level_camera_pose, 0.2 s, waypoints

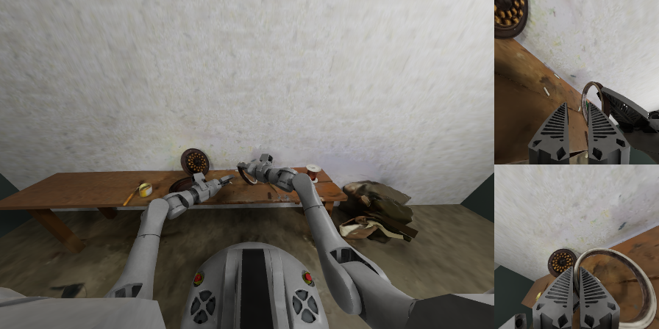R -46 415 690, -60 27 75, 65 72 26, 13. L -104 480 651, 56 22 80, 56 -81 -17, 49. Base. Camera 594, 0 50 86, 100 1 0
R489604423440527575565572526013 L474620413556522580556419483049 B500500500

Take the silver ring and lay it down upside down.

R486610423445536575576560526001 L470619410552528581568430480050
